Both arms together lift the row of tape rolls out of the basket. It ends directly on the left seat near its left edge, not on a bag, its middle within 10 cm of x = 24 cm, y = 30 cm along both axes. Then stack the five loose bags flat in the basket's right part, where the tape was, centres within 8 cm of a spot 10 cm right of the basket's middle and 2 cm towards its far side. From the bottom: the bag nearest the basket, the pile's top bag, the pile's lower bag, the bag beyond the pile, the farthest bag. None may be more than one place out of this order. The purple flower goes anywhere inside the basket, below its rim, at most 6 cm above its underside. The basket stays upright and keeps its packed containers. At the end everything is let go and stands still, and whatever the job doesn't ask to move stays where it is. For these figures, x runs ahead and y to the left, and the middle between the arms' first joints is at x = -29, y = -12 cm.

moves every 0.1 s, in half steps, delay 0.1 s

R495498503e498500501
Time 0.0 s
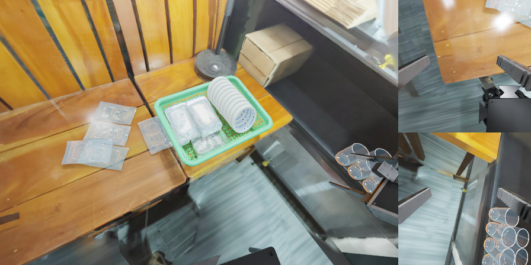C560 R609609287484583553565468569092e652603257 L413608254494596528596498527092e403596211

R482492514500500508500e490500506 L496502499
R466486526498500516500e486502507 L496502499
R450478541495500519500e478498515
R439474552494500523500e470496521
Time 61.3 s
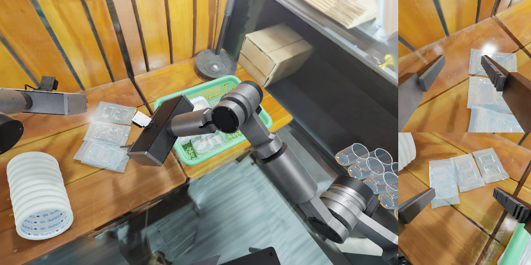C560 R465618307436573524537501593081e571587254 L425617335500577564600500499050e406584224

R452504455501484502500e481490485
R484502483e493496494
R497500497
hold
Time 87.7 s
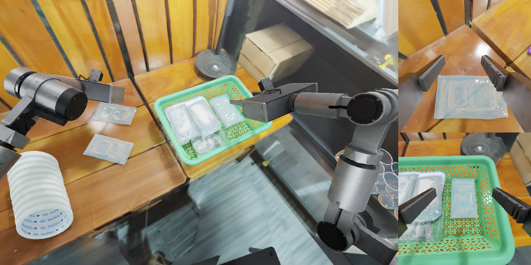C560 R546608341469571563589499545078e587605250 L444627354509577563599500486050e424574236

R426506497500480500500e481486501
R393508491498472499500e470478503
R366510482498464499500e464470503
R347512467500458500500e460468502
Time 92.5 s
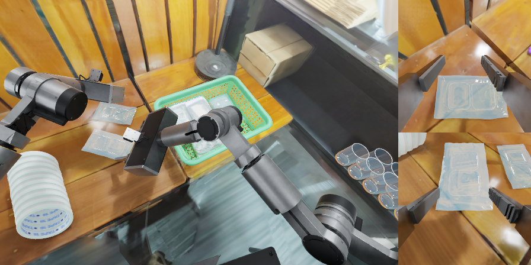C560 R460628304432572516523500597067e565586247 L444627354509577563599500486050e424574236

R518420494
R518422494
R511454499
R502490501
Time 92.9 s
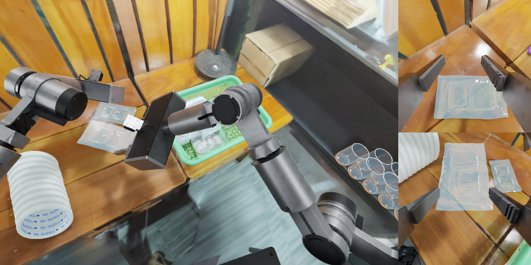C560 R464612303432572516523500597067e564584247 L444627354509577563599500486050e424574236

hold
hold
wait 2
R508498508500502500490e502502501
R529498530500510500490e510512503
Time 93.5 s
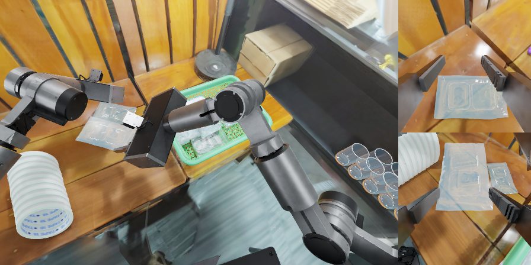C560 R464611303432572516523500597067e564584248 L444627354509577563599500486050e424574236

R560498557499522502490e518524503
R591500579499532502490e527536501
R621506593498538501490e534542503
R647510596498544501490e539546500
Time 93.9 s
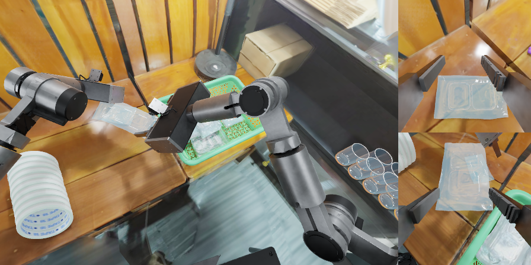C560 R479611317436571528540500591067e569590248 L444627354509577563599500486050e424574236

R669514591498548499490e545552495
R682516580501550498490e546550491
R682516564501550498490e547550487
R672514545501546498490e545544487
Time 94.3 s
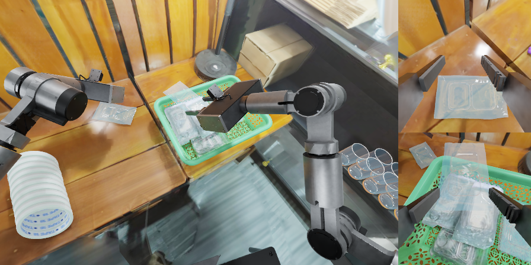C560 R516613335450571549571501571067e578600247 L444627354509577563599500486050e424574236

R650512526501538498490e537536485
R614510515501528498490e528526489
R566506507501518498490e518516492
R524502502500506500490e507506498
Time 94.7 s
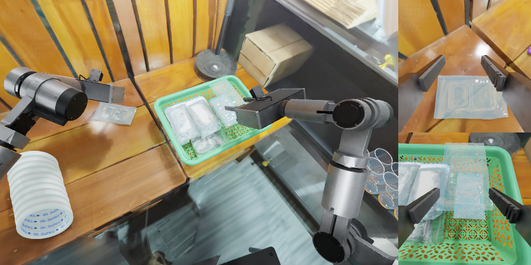C560 R544615341465572560586500550067e585606245 L444627354509577563599500486050e424574236

R504500499
hold
hold
hold
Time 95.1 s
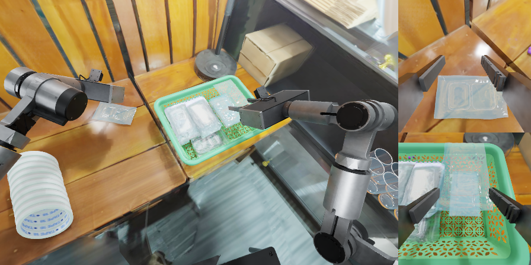C560 R546615341466572561587500549067e585607244 L444627354509577563599500486050e424574236

R500504500 L500510500
R500506500 L498520499501502498500
R500506500 L498522499
R499506502 L500524500
R500508500 L500524500
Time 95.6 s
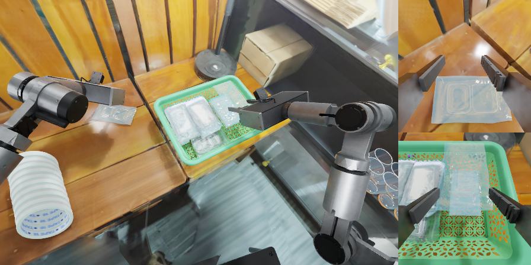C560 R546616341466572561587500549067e586608244 L444630354510576564599500485050e424575235

R500508500 L500522500500502500500
R500506500 L500524500
R500506500 L500526500
R500508500 L499524496
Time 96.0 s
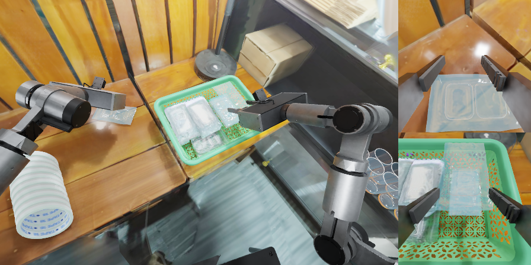C560 R546618341466572561587500549067e586608243 L443635354510576564599500484050e425577235

R500508500 L500520492
R500506500 L499514487
R500506500 L499504487
R500506500 L501502480
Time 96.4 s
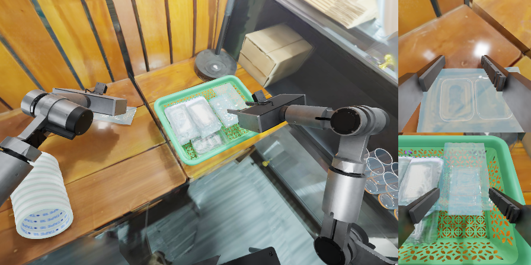C560 R546619341466572561587500549067e586609242 L444639353511576564599499484050e424580233

R500508500 L503502474
R500508500 L501504473
R500506500 L503500472
R499506502 L503500472
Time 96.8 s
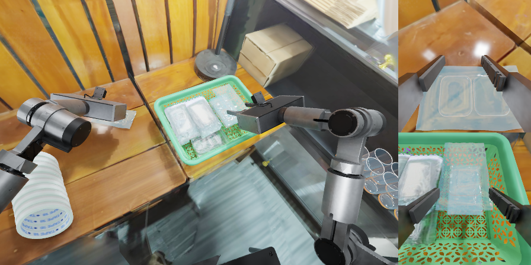C560 R546621341466572561587500549067e587609242 L444638348511576564599500484050e420585230

R501508502 L503502472
R500508500 L503502472
R500508500 L505502474
R500506500 L505504474
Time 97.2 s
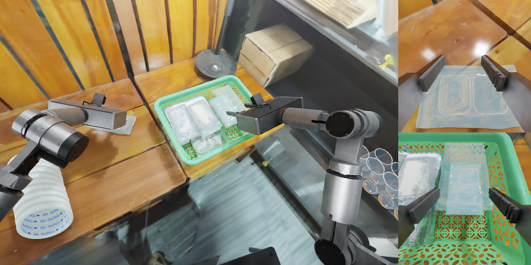C560 R546623341466572561587500549067e587610241 L445638342511576564599499484050e417589225

R500506500 L503502472
R500506500 L503502472
R500508500 L503502472
R500508500500502500490 L503502472
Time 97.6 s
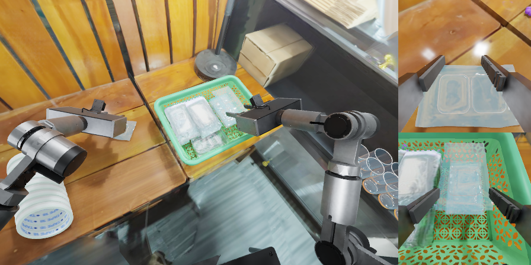C560 R546624341466572561587500549067e587611240 L446637336511576565599499484050e414593222

R500506500 L503502472
R500506500 L503502472
R500508500 L503504472
R500508500 L503504472
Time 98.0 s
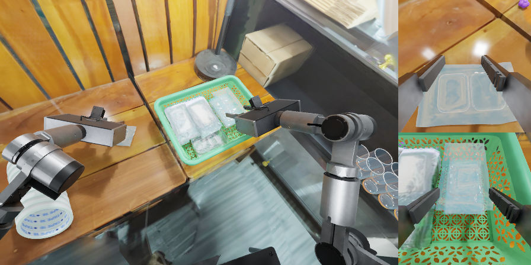C560 R547625341466572561587500548067e588611239 L447637331511575565599500484050e412596218

R500506500 L503502472
R500506500 L503502472
R500508500 L503504472
R500508500 L505504472
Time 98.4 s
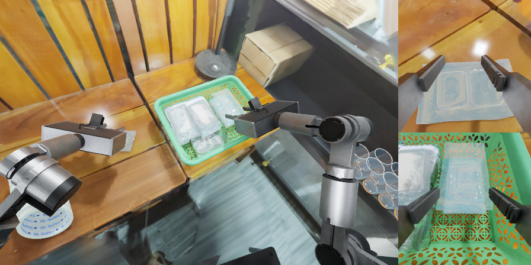C560 R546627341466572561588500548067e588612239 L448637325511575565599500484050e410599214

R500508500 L503502472
R500506500 L503502472
R502506501 L503504472
R500506500 L503504472
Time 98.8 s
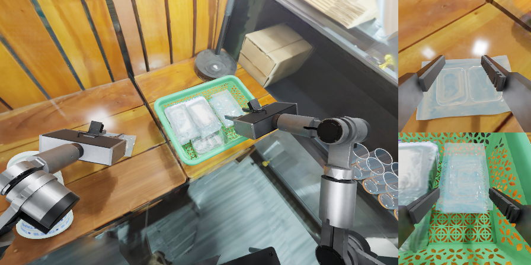C560 R547629341466572561588500548067e588612238 L449637319511575565599500484050e409601211

R500508500 L503504472
R499512502 L503504472
R500516500 L503504472
R500510500500500500514 L504504478
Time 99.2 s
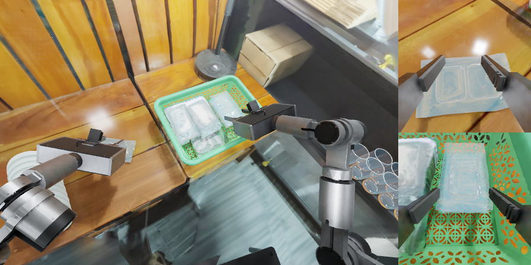C560 R547631341466572561588500548067e589613237 L450637314511575565599500484050e407603207

R500504500500500500511 L502504484
R500492500502500501505 L501494498
R500484500 L503484513
R500462500 L501460511
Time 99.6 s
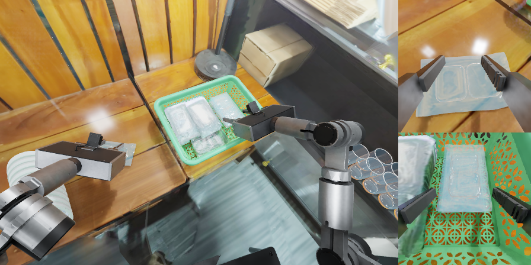C560 R547631341466572561588500548078e589613237 L450637311511576564599500484050e407603207

R500440500 L499444502
R499432502 L499438502
R499432502 L499438502
R500432500 L499438502
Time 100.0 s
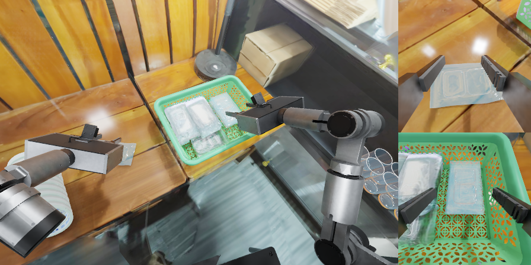C560 R547620341466572561587500549078e586609242 L450627312510577563599500484050e407599212

R498434499 L499438502
R500462500 L499464502
R499490502 L500490500
hold
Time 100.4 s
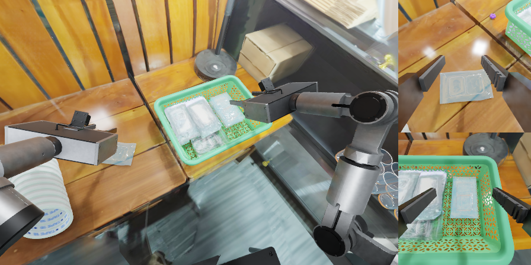C560 R546608341466571562587500549078e584604248 L450616313510576564599500484050e406594216

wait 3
L489500512e499494504
L462502542499494502500e498482514
L433500574499488502500e500468525
L409496588499484502500e499460529
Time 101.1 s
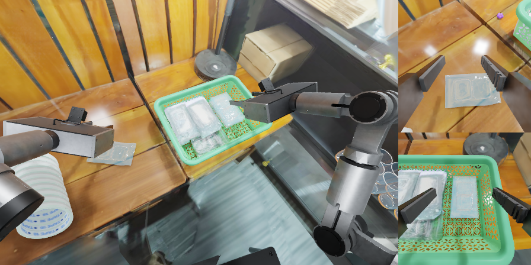C560 R546608341466571562587500549078e584604248 L445618318508577563599500488050e406592218

L402494584500484500500e497458528
L415494567501486498500e496462522
L444494539500490500500e498476514
L480494515e500490506
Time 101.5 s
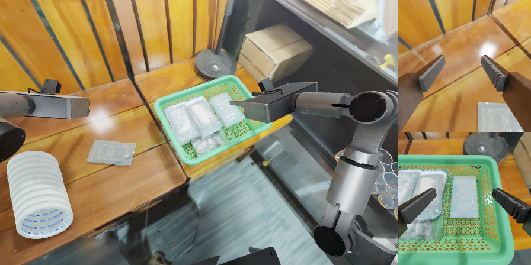C560 R546608341466571562587500549078e584604248 L426617334501577564600500498050e405584223

hold
hold
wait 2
R490500499500498500500e498496501
R463504499499490498500e489492501
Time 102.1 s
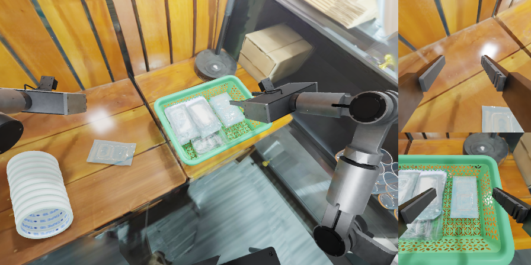C560 R546609341466571561587500549078e584604248 L425617335500577564600501499050e406583224

R426506497498480499500e481484503
R392506493500472500500e475478502
R365510480500464500500e469474500
R347510467501458502500e463470499
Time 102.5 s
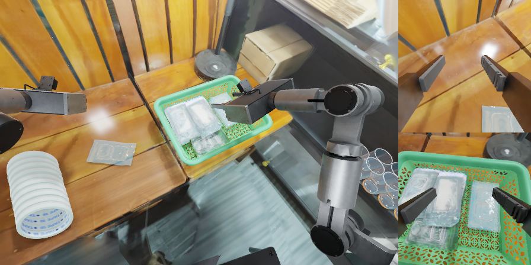C560 R524612339455573552576500565078e578599248 L425617335500577564600501499050e406583224

R334512453499456502500e461466498
R330514438499456502500e459462498
R336514423501456502500e462464494
R349514413501458502500e465464493
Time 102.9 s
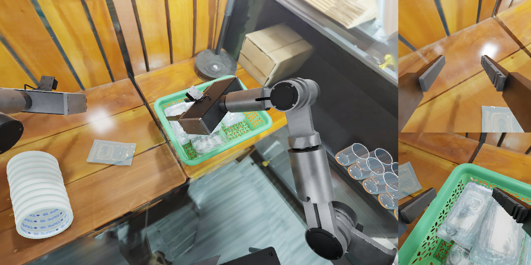C560 R493614328441572537553501585078e571593248 L425617335500577564600501499050e406583224

R368514410502462501500e467464491
R389516411500468500500e471468491
R411514421500474500500e477474492
R439510441502480501500e483482494
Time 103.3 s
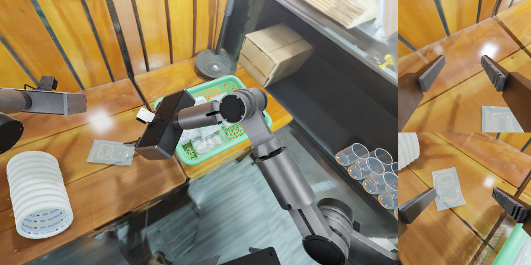C560 R466618310432571520529501596078e565586246 L425617335500577564600501499050e406583224

R466506464500490500500e491492494
R487502486e497496497
hold
hold
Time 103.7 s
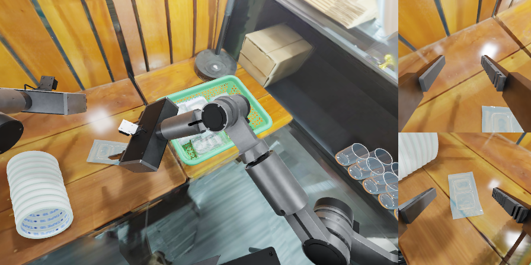C560 R459619303431571515522501598078e563584245 L425617335500577564600501499050e406583224

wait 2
R498510499502500501507
R496522499502500501507
R498524501
R498526501
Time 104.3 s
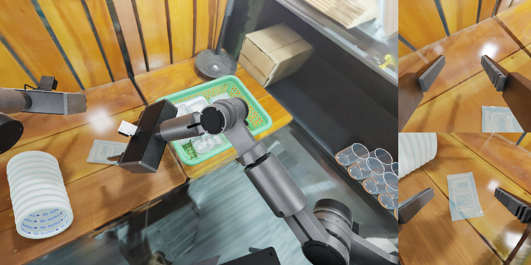C560 R458621303431570516522500597085e563584245 L425617335500577564600501499050e406583224

R498526501
R496526499
R498526499
R498526499
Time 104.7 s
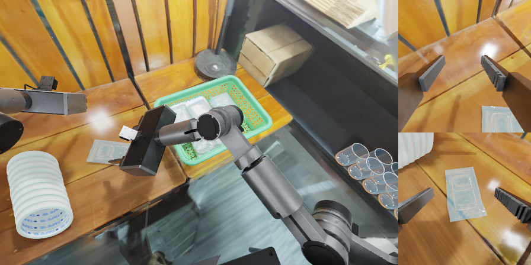C560 R458626303431570516522499597085e563585245 L425617335500577564600501499050e406583224

R498526501
R498524501
R496522501
R492520500
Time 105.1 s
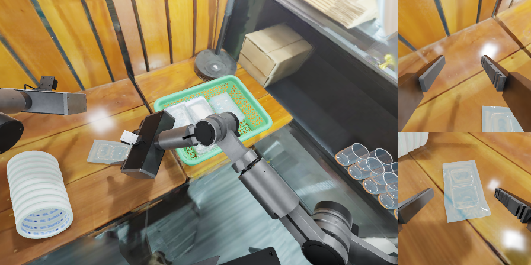C560 R457632303431570516522499598085e564586245 L425617335500577564600501499050e406583224

R491518502
R493520502
R493516504
R493516504
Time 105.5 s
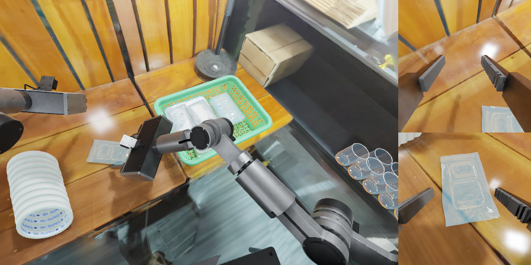C560 R456637303431571516522500598085e564585246 L425617335500577564600501499050e406583224

R498516499
R505514497
R505508497500500500470
R502502501500500500470
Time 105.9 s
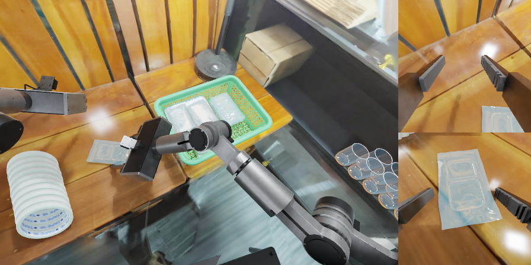C560 R455639304431570516522500597080e564585247 L425617335500577564600501499050e406583224

R500502500500500500480
R500500500500500500486
R500500500500500500486
R500502500500500500486
R500492500
R500484500
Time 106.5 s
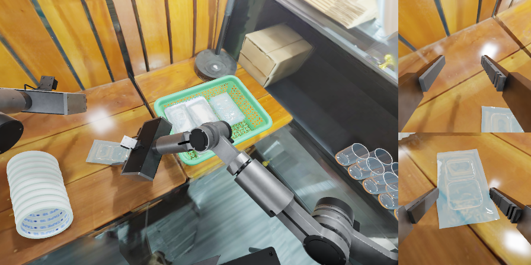C560 R455639304430570516522500597070e564585246 L425617335500577564600501499050e406583224

R511454497
R522422493
R522420493
R520424493e502498507
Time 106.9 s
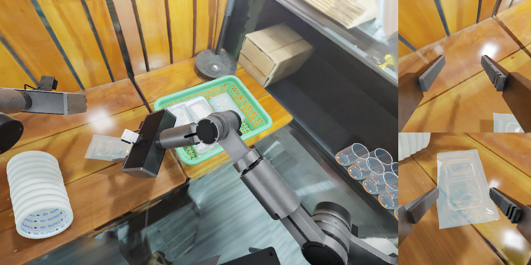C560 R458627303431570516522500597070e564586244 L425617335500577564600501499050e406583224

R517420496e503494513
R520422495
R511454499
R500490500
